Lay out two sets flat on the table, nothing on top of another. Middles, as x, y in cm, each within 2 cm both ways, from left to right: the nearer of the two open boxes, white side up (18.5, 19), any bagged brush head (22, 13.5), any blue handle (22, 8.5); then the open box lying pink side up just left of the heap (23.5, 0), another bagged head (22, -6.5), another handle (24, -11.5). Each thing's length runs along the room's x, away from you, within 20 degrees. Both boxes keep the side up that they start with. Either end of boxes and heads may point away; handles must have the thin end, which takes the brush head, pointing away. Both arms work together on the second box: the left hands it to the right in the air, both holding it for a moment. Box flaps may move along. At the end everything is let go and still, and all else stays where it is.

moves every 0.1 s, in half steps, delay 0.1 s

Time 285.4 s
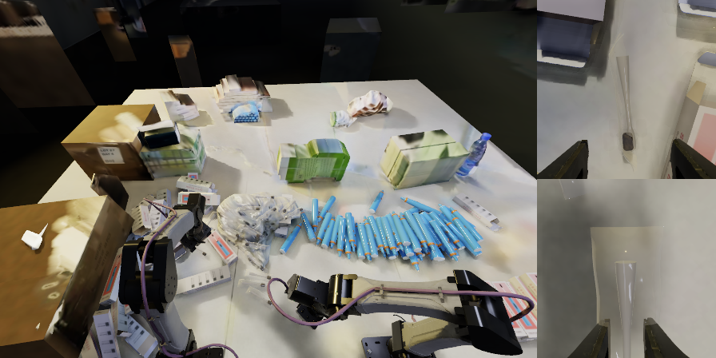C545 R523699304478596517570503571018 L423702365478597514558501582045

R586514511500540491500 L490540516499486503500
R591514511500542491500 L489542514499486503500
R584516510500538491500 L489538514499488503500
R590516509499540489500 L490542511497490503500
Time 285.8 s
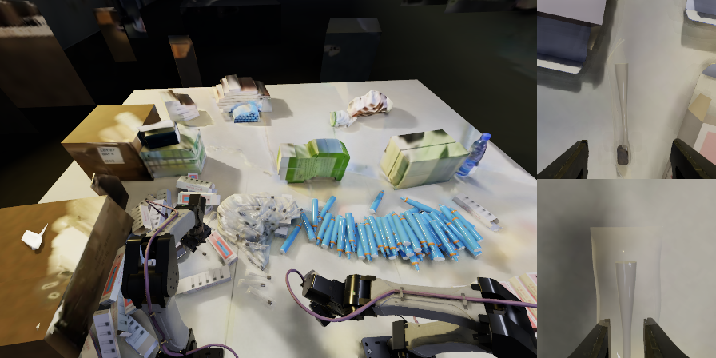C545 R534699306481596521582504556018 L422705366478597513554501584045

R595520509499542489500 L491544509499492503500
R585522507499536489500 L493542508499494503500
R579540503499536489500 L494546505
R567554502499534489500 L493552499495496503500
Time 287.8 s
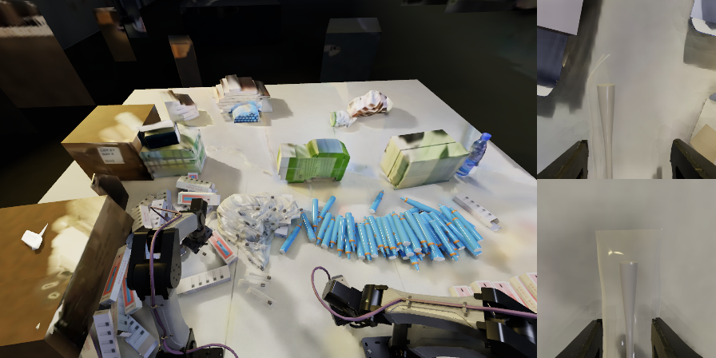C545 R552716308490596524597503525026 L421713369477596516551498586045

R518512501500502491500 L498536486490498502500
R520512500500502491500 L498534486492498502500
R518512501500502491500 L496534486492498502500
R518512501500502491500 L499530487492498502500
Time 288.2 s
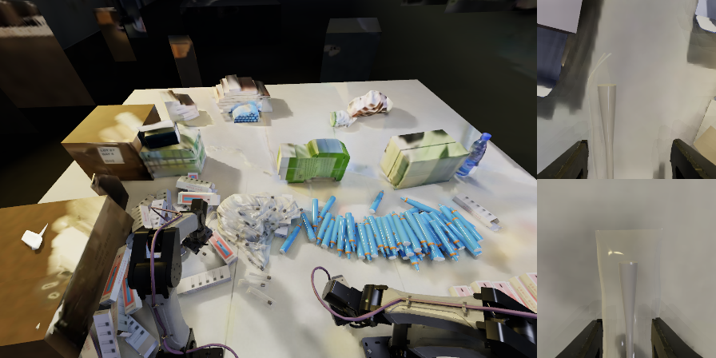C545 R552716308490597524597503525026 L421714369477596514551500586045

R518512501500502491500 L498522490495498503500
R518512501500502491500 L498520490
R518512501501502493500 L498520492
R517510499501502493500 L498520490
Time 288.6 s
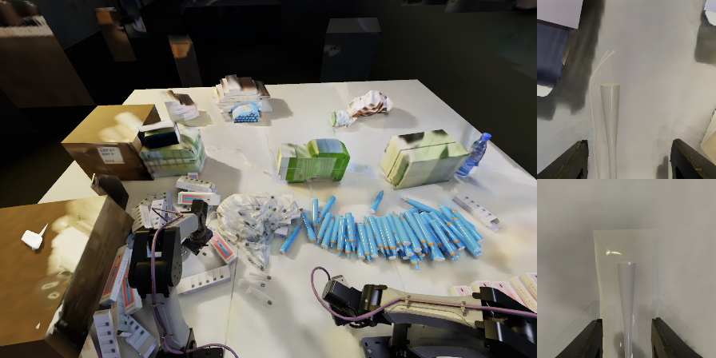C545 R552716308491597524597502525026 L421715368477596513551500586045

R513506499 L498520490
R509504500 L498520492
R506504499 L498520490
R506504499 L498520492
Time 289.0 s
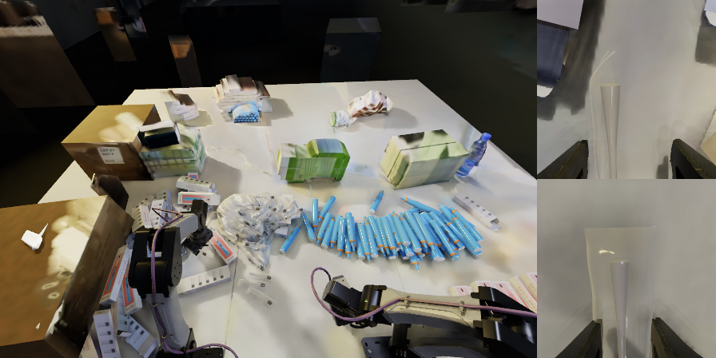C545 R553717308493597525597501525026 L421715368477596513551500586045

R506504499 L498520492
R506504499 L498520492
R506504499 L498520492
R506504499 L498520492
R506504499 L498518492
R505502497 L499512494
R504502498 L501504497
hold
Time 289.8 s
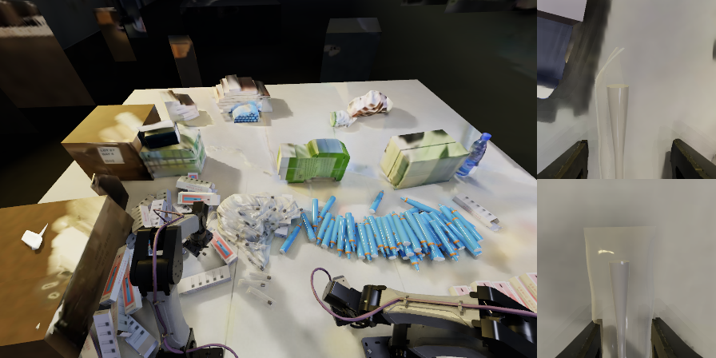C545 R554717308494597525597500524026 L421717367476596511550502586045

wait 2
L502494499
L503488501
L503484503500500500495
L503482505500500500495
L502480510500500500491
L503478512502500499493
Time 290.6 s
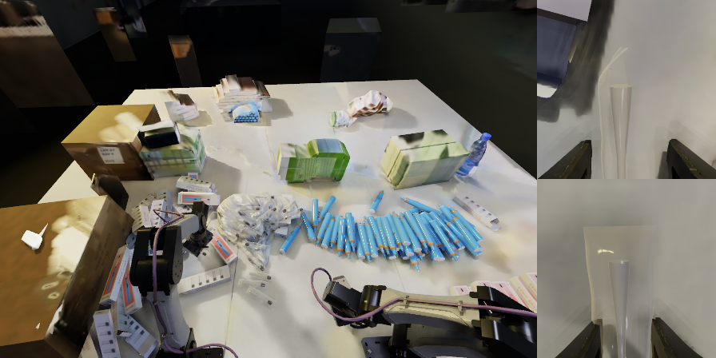C545 R554717308494597525597500524026 L421717367476596511550503587040

L502478514502500499493
L504482514
L506484513502500499495
L507488515
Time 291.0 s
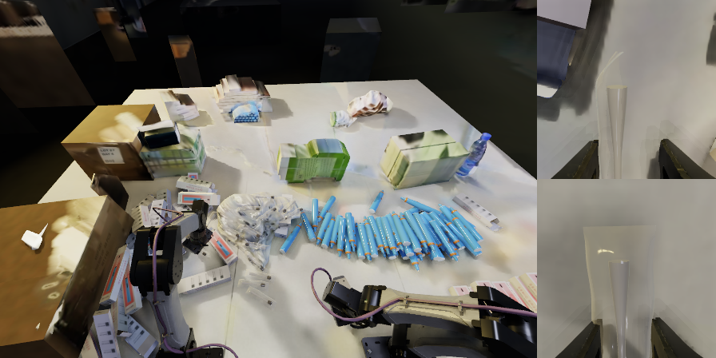C545 R554717308494597525597500524026 L421716368476596511549503587032

L509490514502502499495
L509490516
L507490515
L506490513
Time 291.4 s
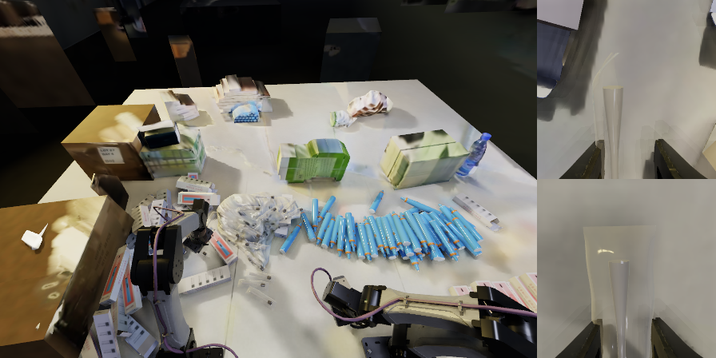C545 R554717308494597525597500524026 L421716368476596511549503587027

L505490511
L505490511
L505490511
L505490511
L505490511
L504490509
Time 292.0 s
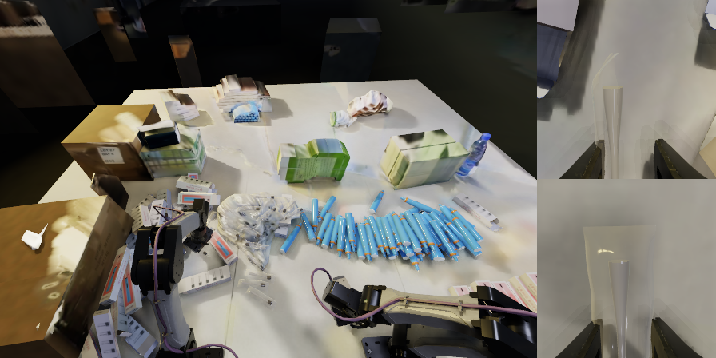C545 R554717308494597525597500524026 L421715369476596511550502587027

L503494503
hold
hold
hold
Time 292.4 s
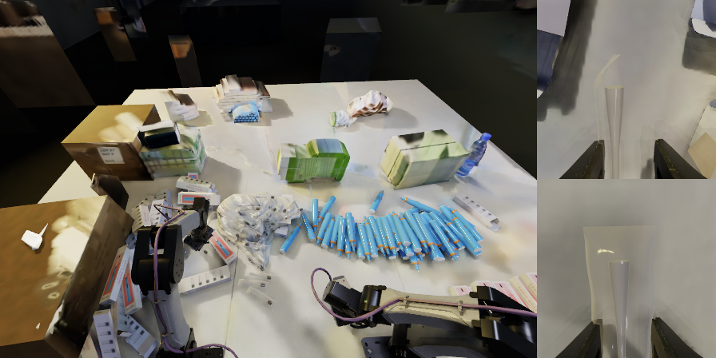C545 R554717308494597525597500524026 L422715370476596512550502587027

hold
L503496501
L503494503
L504492505
L503490507
L503492507
L503494507
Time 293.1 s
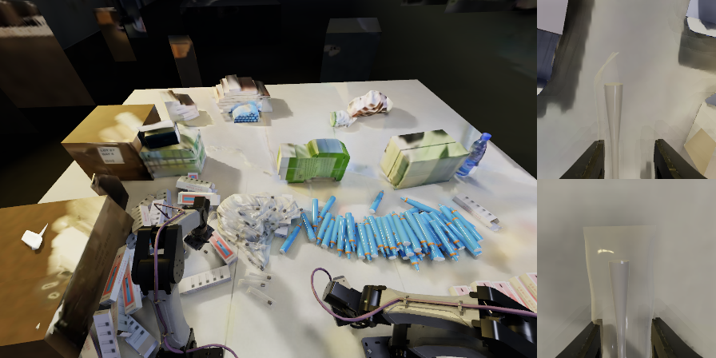C545 R554717308494597525597500524026 L422714370476596512550502586027

L503496507500498500495
L505498506500498500495
L504500505500498500493
L504502505500500500495
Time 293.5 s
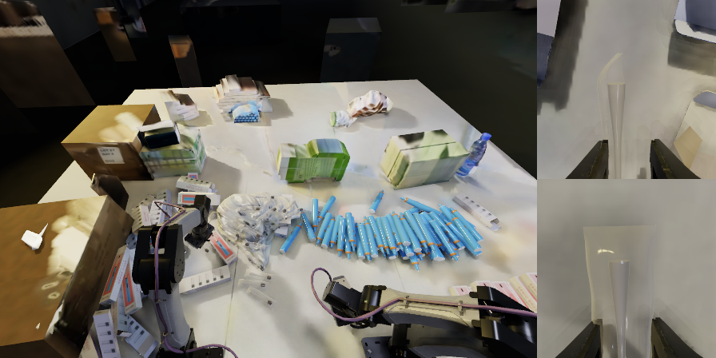C545 R554717308494597525597500524026 L423713372476596512550502587022

L502502504
L501502506
L500500504
L500500504
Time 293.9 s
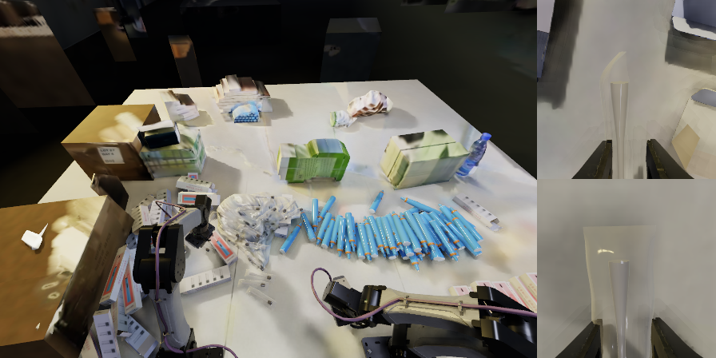C545 R554717308494597525597500524026 L423713372476596512550502587018

hold
hold
L500502500507500497507
L500504496514500491507
L498508492526500484512
